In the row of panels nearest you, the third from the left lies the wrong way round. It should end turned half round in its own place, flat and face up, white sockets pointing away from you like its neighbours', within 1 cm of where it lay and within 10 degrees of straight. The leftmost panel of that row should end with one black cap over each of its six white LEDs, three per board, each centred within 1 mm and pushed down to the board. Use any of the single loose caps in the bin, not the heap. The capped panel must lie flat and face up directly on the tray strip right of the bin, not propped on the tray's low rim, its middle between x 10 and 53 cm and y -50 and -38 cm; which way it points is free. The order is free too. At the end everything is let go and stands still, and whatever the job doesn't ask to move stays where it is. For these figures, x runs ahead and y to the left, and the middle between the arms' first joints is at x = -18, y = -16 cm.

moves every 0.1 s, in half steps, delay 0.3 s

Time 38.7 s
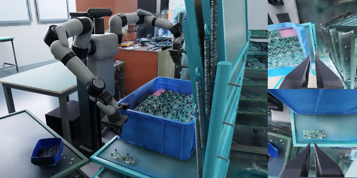C520 R484631468514596522588498452011e418525489 L574590637503600502561497579014e507513662

R527402566483486508500
R527404566482486509500
R516442536489492506500
R505482513496496503500
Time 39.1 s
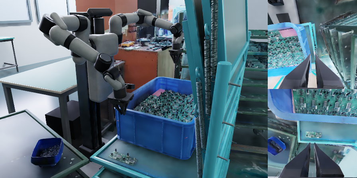C520 R490610479508599514591498459011e412514495 L574590637503600502561497579014e507513662

R493504497
R491504496
R491504496
R490504498
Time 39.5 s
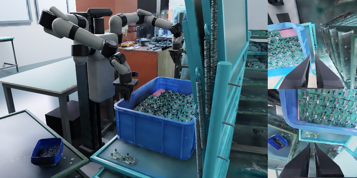C520 R493600486506600508594497465011e411509498 L574590637503600502561497579014e507513662

R495504497
R496502498
hold
hold
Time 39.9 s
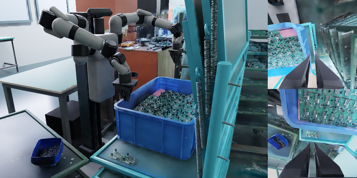C520 R493600486505600508593498464011e411509498 L574590637503600502561497579014e507513662

hold
R505504504e505500498
R520512514e524504491
R546526530500502500500e550508484
R570538553e575514477
R587546574e595522476
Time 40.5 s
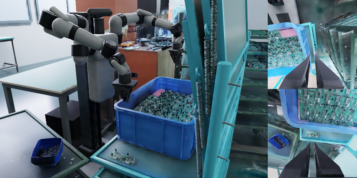C520 R493601486504600507593499463011e413510498 L574590637503600502561497579014e507513662

R592552592499498497500e610530481
R588558610e620538488
R580560630500496500500e625548497
R571558641497494501500e626554508
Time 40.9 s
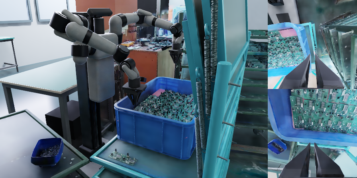C520 R505610495503600506592499461011e427513494 L574590637503600502561497579014e507513662

R558552651497492501500e622558522
R541544652499490502500e611556532
R530530644500490500500e597554539
R519520630498490499500e582548541
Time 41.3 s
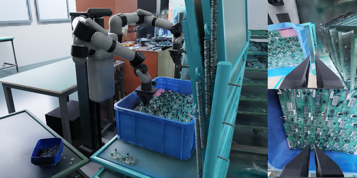C520 R518622519502600503592500461011e451522494 L574590637503600502561497579014e507513662

R512510612498492499500e567540540
R506504587498494499500e548530534
R506498554e527518522
R506498525e511506510
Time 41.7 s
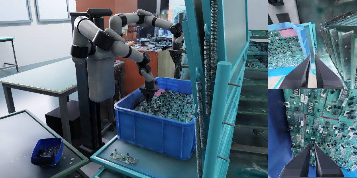C520 R522628545500600500594500467011e468532501 L574590637503600502561497579014e507513662

R508496506
R507496503
R505496504
R506494505
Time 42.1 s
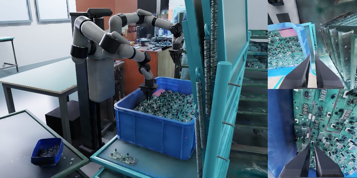C520 R522629553500600500595500469011e474536505 L574590637503600502561497579014e507513662

R506496505
R505496504
R503496504
R503498504
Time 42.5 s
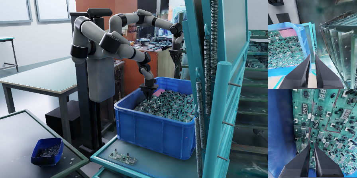C520 R523629553500600500595500468011e474536505 L574590637503600502561497579014e507513662

hold
hold
hold
hold
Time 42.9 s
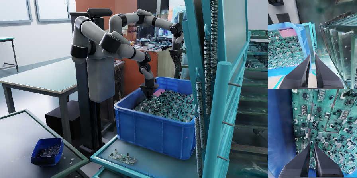C520 R523629554500600500595500468011e474536505 L574590637503600502561497579014e507513662

R499502502
R496506503
R496508505501498503500
R494510504
R493512501
R489514504
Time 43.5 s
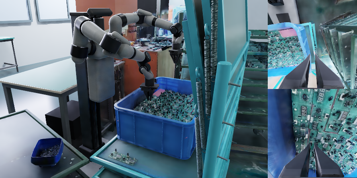C520 R523629554501600500595499468011e475536505 L574590637503600502561497579014e507513662

R489514504
R493512501
R495514497
R493516497
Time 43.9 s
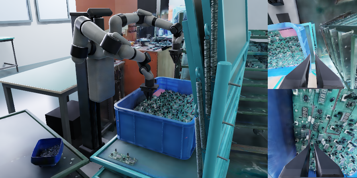C520 R523630555500600501595500469011e475537505 L574590637503600502561497579014e507513662

R493516497
R496512498
R496508498
R498506499
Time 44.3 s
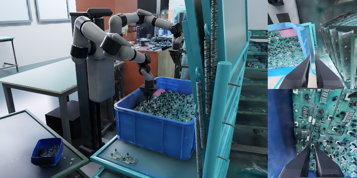C520 R522631555499600501595501468011e475538506 L574590637503600502561497579014e507513662

R496506498
R496506498
R496506498
R497504501
hold
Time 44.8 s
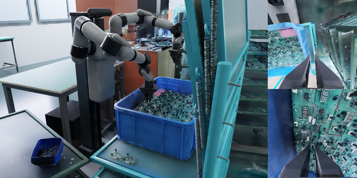C520 R522632555499600501595501468011e475538506 L574590637503600502561497579014e507513662

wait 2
R500506500
R501508498
R500510500
R500508500
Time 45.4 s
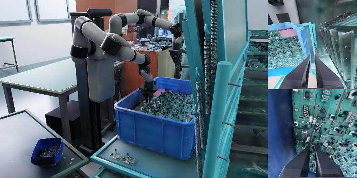C520 R522633555499600500595501469011e475539506 L574590637503600502561497579014e507513662

R500508500498500499500
R500508500
R500508500
R499508497
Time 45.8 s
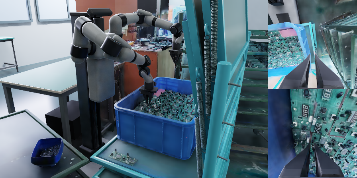C520 R522634555499600500595501469011e476540506 L574590637503600502561497579014e507513662

R499508497
R498504499
hold
hold
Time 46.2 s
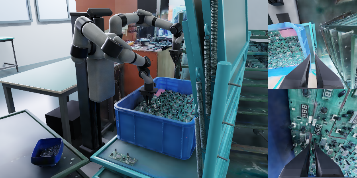C520 R522636555500600500595500469011e476541506 L574590637503600502561497579014e507513662

hold
R501500498500500500495
R500500500500500500495
R501500498500502500495
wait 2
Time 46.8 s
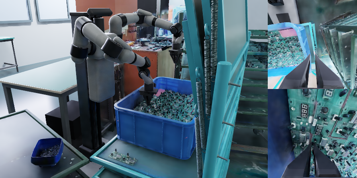C520 R522636555500600500595500469005e476541506 L574590637503600502561497579014e507513662

hold
R500500500500500500505
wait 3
R498460499
R500420500
R503434499
R504474497
R491500496
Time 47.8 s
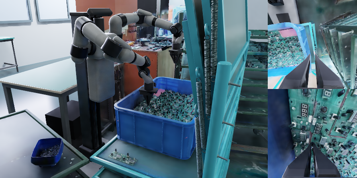C520 R522633555500600500595500468005e476540506 L574590637503600502561497579014e507513662

R492500498
R492500498
R492500498
R494500499
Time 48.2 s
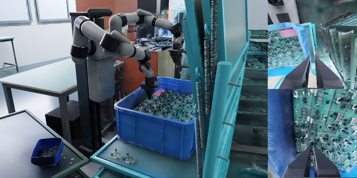C520 R524626555502600500595498469005e475535505 L574590637503600502561497579014e507513662

R496500500
hold
hold
hold
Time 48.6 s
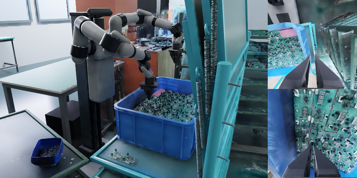C520 R523627555501600500595499468005e474535505 L574590637503600502561497579014e507513662

hold
R502500496e498498499
R508500493504500497500e494496495
R518498486505498494500e487494490
R528496478507498490500e481492484
R534494470509496486500e474490479
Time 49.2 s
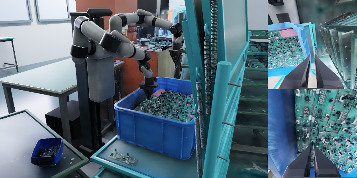C520 R523627554500600500595500468005e474535505 L574590637503600502561497579014e507513662

R538492461509494485500e467488476
R539488450508492484500e462484473
R535484444508490482500e457482473
R532480436507488481500e449480472
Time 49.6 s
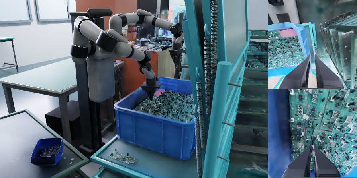C520 R527626550506600506595496470005e470533502 L574590637503600502561497579014e507513662

R526476426504484482500e445478472
R516472424503480484500e441476475
R504470416501480485500e436476477
R491470410495478487500e432476479
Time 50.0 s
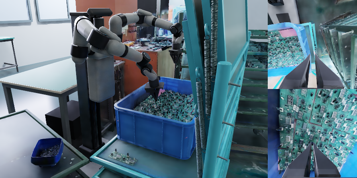C520 R533622540517598514597486479005e461529496 L574590637503600502561497579014e507513662

R478470410493476490500e430476485
R464470412492474494500e428474488
R450472408488474497500e426476492
R437476409487472500500e427476497
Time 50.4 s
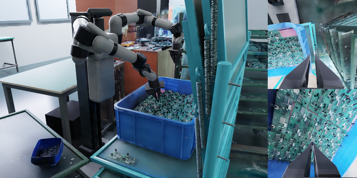C520 R533616525524595518597476496005e448525492 L574590637503600502561497579014e507513662

R426480412488472503500e428478502
R420482416486474507500e431480505
R413484417485478508500e434482509
R409486424484478510500e438484511
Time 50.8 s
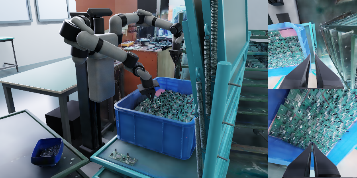C520 R522611509522596516595475518005e433520490 L574590637503600502561497579014e507513662

R408488428485480513500e443486513
R412490437487482514500e449488514
R420492445488484512500e456490515
R426492454488486512500e461492513
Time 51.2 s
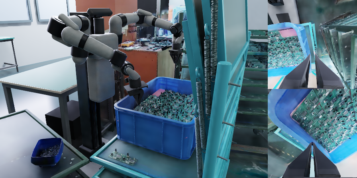C520 R504608495513599510592485537005e420516492 L574590637503600502561497579014e507513662

R438494462490490511500e468494512
R455494473494492508500e479496508
R475496484496494503500e489498506
R491498491e495498502
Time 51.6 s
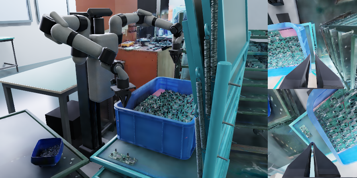C520 R488607485503600502588496547005e412514494 L574590637503600502561497579014e507513662

R498498495
hold
hold
hold
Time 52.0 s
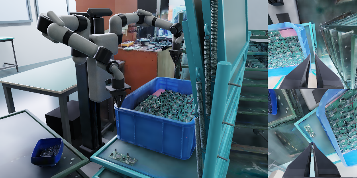C520 R484606482500600500587499549005e409514496 L574590637503600502561497579014e507513662

R502510492e507504494
R503538475e520514485
R502578459498496499500e537530473
R495616454497490501500e552548465
R486640458499486502500e557564463
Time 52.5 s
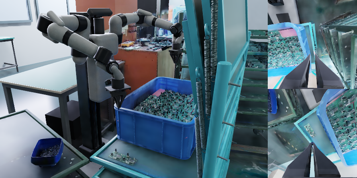C520 R484607480501600499587499549005e410515495 L574590637503600502561497579014e507513662

R477652469503482504500e558574465
R471650482505482504500e554580470
R470634499507482503500e545574479
R474606508508484502500e533562487
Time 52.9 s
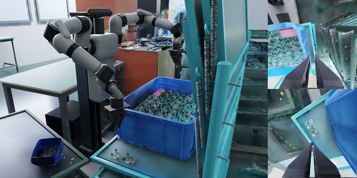C520 R483629469502600496583500556005e419523489 L574590637503600502561497579014e507513662

R482568509506488501500e521542492
R492532507e510520498
R502510505
R504502502
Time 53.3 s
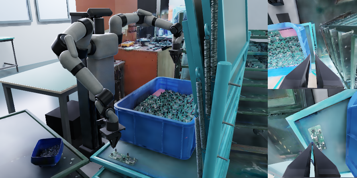C520 R476652467500600500576500565005e427536485 L574590637503600502561497579014e507513662

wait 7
R501504498
R503508499
R503510499
R502512501
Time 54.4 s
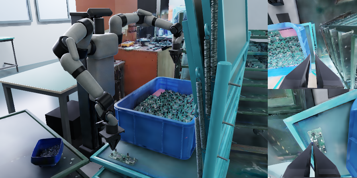C520 R476655468500600501575499567005e428538485 L574590637503600502561497579014e507513662

R503512499
R506510501
R506506501
R506506501
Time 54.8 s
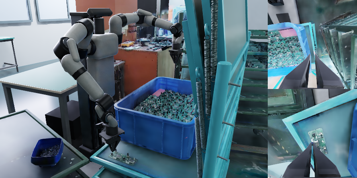C520 R476657468500600501574499567005e429539485 L574590637503600502561497579014e507513662

R504508500
R504508500
R504506502
R504502500
